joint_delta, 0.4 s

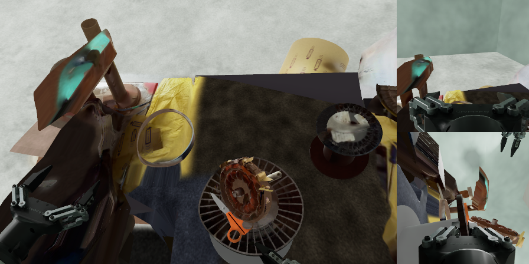R joints -149 -43 55 126 -4 -24 65, 360 -2 162, 63 78 0, 15 -12 98, 16. L joints 122 -34 -110 -140 -90 34 -2, 421 326 373, 92 -26 -29, -27 -96 0, 104. Camera 159 -2 925, 53 17 -83, 9 -99 -14

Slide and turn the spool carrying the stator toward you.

R615523416418410702483484
